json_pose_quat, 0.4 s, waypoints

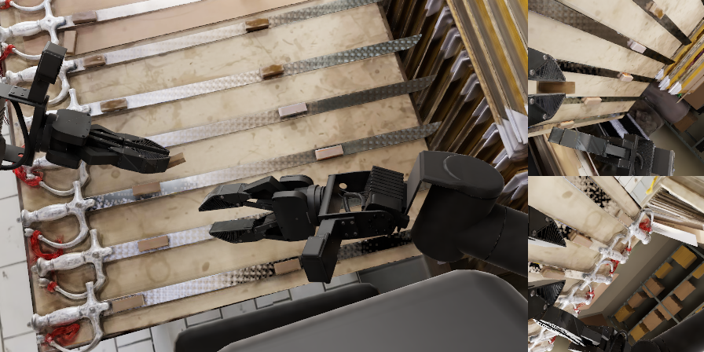R 287 82 98, 17 91 -39, 74 15 66, 40. L 388 143 91, -31 -86 -41, -75 -4 66, 16. Camera 151 32 802, 24 -5 -97, -21 -98 0
{"right": {"position": [0.287, 0.082, 0.098], "rotation": [0.160, -0.382, -0.741, -0.529], "gripper": 0.040}, "left": {"position": [0.388, 0.143, 0.091], "rotation": [0.533, 0.714, -0.440, 0.112], "gripper": 0.016}}

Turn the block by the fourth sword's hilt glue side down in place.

{"right": {"position": [0.297, 0.029, 0.117], "rotation": [0.084, -0.228, -0.746, -0.620]}, "left": {"position": [0.346, 0.095, 0.115], "rotation": [0.623, 0.728, -0.285, 0.036], "gripper": 0.000}}
